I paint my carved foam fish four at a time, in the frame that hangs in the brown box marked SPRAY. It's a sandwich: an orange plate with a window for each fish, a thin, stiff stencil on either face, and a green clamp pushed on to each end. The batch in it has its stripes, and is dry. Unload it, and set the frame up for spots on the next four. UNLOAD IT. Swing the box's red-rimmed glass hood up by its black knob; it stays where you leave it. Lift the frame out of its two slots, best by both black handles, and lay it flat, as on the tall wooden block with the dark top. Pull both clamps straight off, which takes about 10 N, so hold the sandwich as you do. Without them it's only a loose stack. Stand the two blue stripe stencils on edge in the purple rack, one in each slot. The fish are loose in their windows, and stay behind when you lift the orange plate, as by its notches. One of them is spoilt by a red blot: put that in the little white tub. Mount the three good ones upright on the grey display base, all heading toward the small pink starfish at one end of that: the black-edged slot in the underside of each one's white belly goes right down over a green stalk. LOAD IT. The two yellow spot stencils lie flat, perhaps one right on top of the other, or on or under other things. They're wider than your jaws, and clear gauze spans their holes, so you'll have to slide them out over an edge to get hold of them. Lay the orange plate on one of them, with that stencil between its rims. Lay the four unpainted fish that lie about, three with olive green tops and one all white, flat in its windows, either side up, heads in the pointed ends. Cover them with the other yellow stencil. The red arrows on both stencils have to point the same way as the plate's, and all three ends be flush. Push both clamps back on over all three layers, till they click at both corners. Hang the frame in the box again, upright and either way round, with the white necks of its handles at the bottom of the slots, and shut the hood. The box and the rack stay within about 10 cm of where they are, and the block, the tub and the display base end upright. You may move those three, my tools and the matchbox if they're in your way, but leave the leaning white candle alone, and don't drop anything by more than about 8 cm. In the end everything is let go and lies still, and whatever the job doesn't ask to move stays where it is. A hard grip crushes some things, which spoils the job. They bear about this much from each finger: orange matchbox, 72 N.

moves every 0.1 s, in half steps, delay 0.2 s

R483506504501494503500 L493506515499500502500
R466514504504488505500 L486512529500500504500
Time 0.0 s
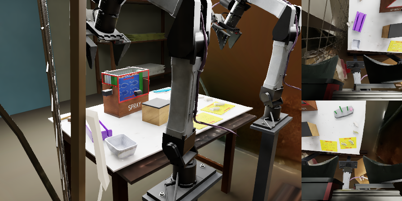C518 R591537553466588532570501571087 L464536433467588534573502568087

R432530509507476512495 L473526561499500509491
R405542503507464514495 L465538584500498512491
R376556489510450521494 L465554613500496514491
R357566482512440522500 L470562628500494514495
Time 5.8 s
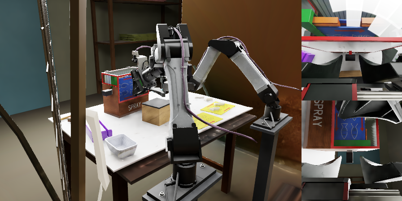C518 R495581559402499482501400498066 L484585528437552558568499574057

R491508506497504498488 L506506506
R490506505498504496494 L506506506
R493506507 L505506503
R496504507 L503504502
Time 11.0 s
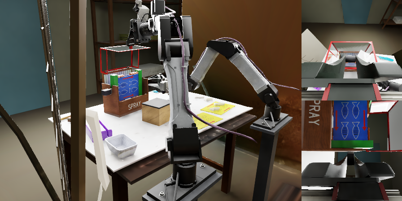C518 R492581560401500485501400499022 L476527536427516566567501574032

R514540485492494490490 L500488504
R512534489494496491490 L500488504
R513526491495496492490 L500488504
R512522493496496495490 L500488504
R512520493496498495490 L500490504
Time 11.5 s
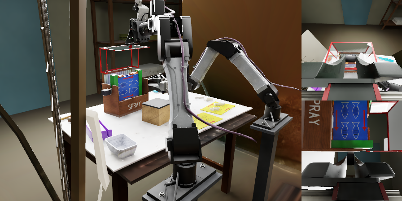C518 R492581560401500485501400499022 L475527536427516566567501574032

R510514495 L501492503
R511508498498498496490 L502492501
R510504499498500499490 L502494501
R509498501500500500490 L503494499
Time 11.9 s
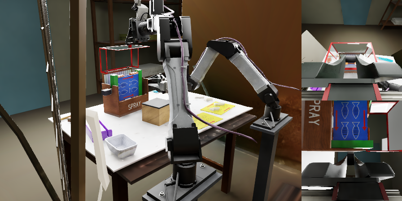C518 R492581560401500485501400499022 L475527537428515567568500573032

R509500501 L503496499
R509500501 L503496499
R509500501 L503496499
R510500499 L503496499
R508500498 L503496499
R507500497 L503496499
R507500497 L503496499
R507500497 L503496499
R505500496
R505500496
R504500498
hold
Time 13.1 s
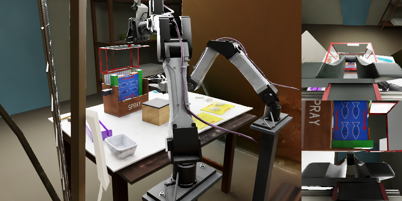C518 R493581560401499485501400499022 L475526537428515567568500573032

hold
hold
L503502499498500499525
L503502499498500499525
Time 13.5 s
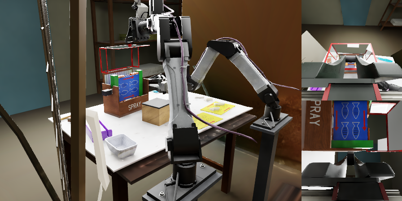C518 R493581560401500485501400499022 L475526537428515567568500573032

L506504494497498501515
R499496502 L508508488
R499496502 L512508477494496501500
R499496502 L520506470494496501500
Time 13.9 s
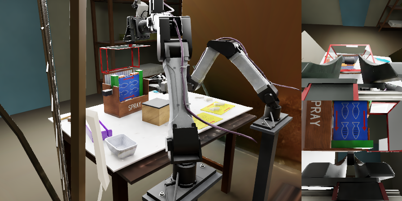C518 R493582560401500485500400499022 L475524537429514569569498572056

R499496502 L532504458494496501500
R499496502 L538492453
L508456455501496513500
R499496502 L474426462505496525500
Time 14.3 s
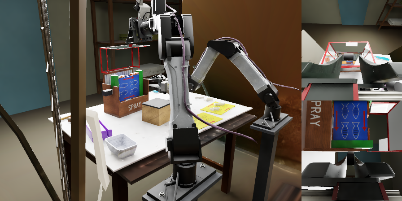C518 R493582560401500485500400499022 L480526535430515570571498571056

R499496502 L443392456503496543500
R499496502 L425376449497494556500
R499496502 L415366436494488565500
L421360430490486570500
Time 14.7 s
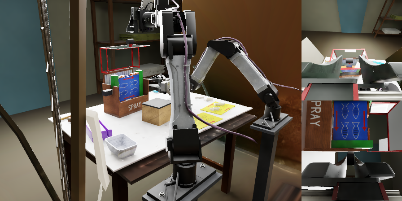C518 R493582560401500485500400499022 L476507532430495571571499570056

L417370422484482580500
R499496502 L409378415479478589500
R499496502 L396428421461472594505
L389484436445468596505
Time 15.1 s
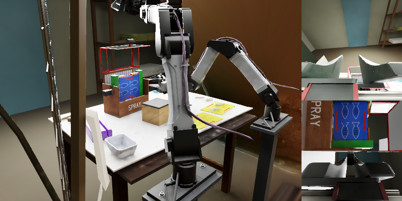C518 R493582560401500485500400499022 L461482521432464564562518576056

L387558461430470590500
L385610478421474582500
L400644485418482571500
L413654484423488564500
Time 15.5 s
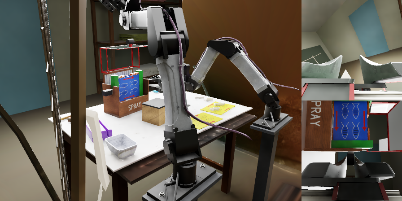C518 R493582560401500484500400499022 L441483510442449563532557576061

L437674488426498555500
L452686490430504550500
L474706500431512541500
L490718505435518534500
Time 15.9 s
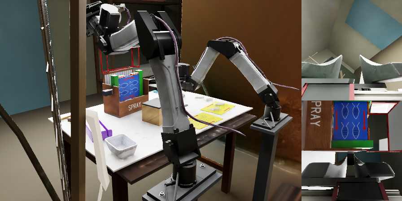C518 R493582560401500484500400499022 L428504504454455577507584553061

L513728513440524526500
L531730515445530519500
L556722520451534513500
L574714519457538508500
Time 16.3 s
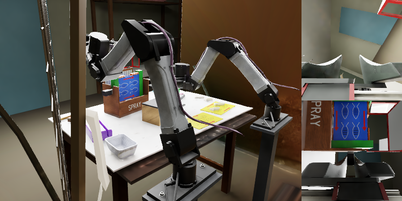C518 R493582560401500484500400499022 L428533504470471591497596529061

L588706511462540504500
L598702506462542499500
L597682501466540497500
L594660494471536498500
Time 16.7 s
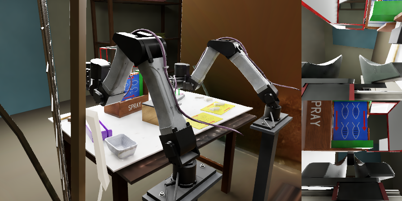C518 R493582560401500484500400499022 L440560506491487599497599513061

L574618507478526498500
L554586520482518498500
L532558516489508498500
L516544508491502499500
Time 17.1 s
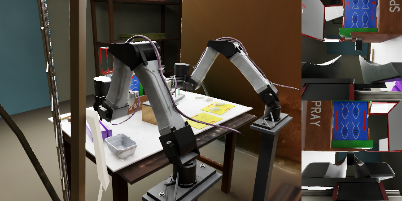C518 R493582560401500484500400499022 L451576507507496600499600504061

L506538502492500497500
L504532500494498498500
L504532500494498498500
L502534501492498497500
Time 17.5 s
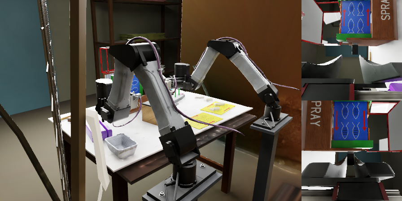C518 R493582560401500484500400499022 L453578508508497600499600503061

L502528501494498498500
L501520498
L499514497
L499512497
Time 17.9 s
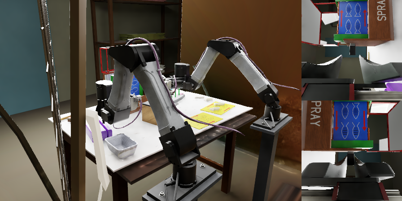C518 R493582560401500484500400499022 L453580508509499600499600502061

L499510497
L501510498
L501508498
L501506498
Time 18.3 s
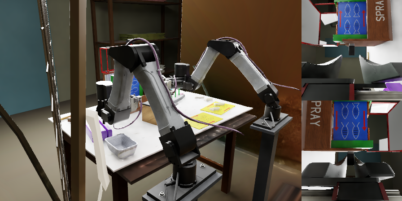C518 R493582560401500484500400499022 L454581508509499600499600501061

hold
hold
hold
hold
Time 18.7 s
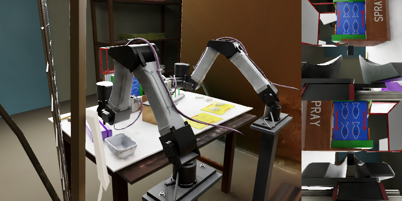C518 R493582560401500484500400499022 L454582508508500600499600500061

L498498506
L499498513
L498496525
L497488531
L493478529505502503500
L491474525507500504500
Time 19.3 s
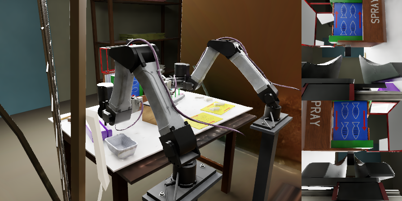C518 R493582560401500484500400499022 L455584510509502600501600497061

L489476524505500503500
L491480525
L492478523505500503500
L492478523507500504490
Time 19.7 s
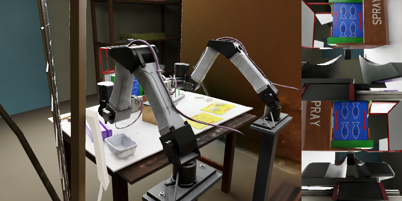C518 R493581560401500484500400499022 L455584512509502600501600498061

L491478525505500503490
L490480522505500503494
L492476516505500503500
L492478512505500503500
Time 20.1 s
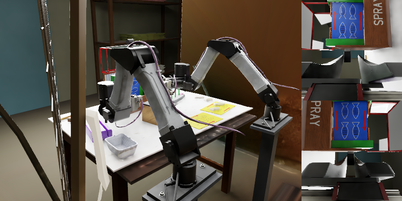C518 R493581560401500484500400499022 L454584515509502600501600498051

L493478510505500503500
L493476510507500504500
L493476510507500504500
L496482507
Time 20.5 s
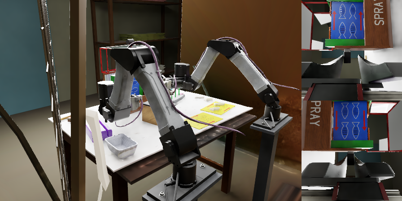C518 R493581560401500484500400499022 L454584516509502600501600498051

L498488503
L499494502
L499494502
hold
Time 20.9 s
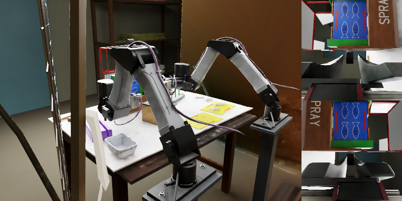C518 R493581560401500484500400499022 L453582517509501600500600500051

hold
hold
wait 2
R498502496 L502500501500500500460
R494502491 L503502502500500500460
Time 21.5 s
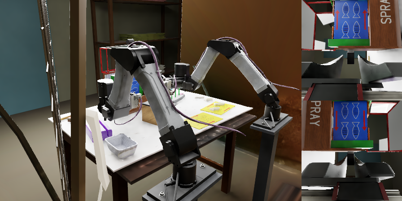C518 R493581560401500484500400499022 L453581517509500600499600500051

R494502491 L503500502500500500477
R495502492 L503498502500500500489
R498496496 L503492502501500503489
R499488497502498501490 L503484502502500504488
